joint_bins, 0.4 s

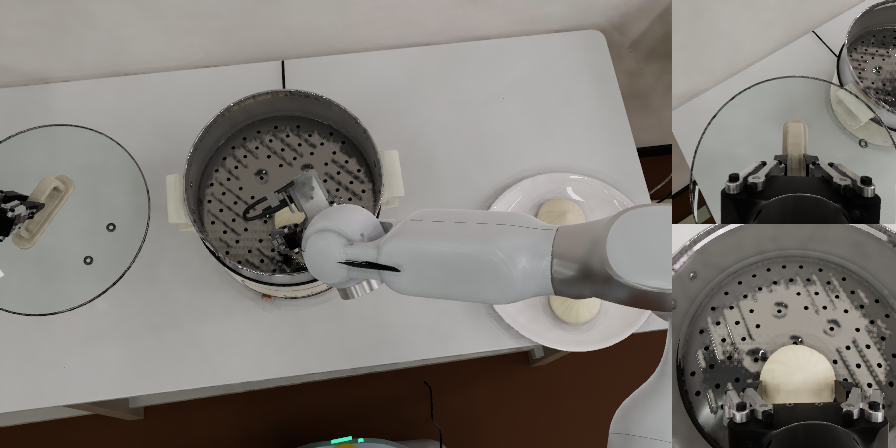R joints 31 71 -88 92 136 -18 45, 549 42 157, 41 18 -89, 41 -91 1, 77. L joints -84 -42 147 -89 -98 20 31, 551 398 308, 38 -26 -89, -56 -83 0, 18. Camera 188 18 1241, 31 -2 -95, -8 -100 0

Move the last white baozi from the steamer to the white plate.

154 111 144 149 150 108 144 211 128 128 128 128 128 128 128 0
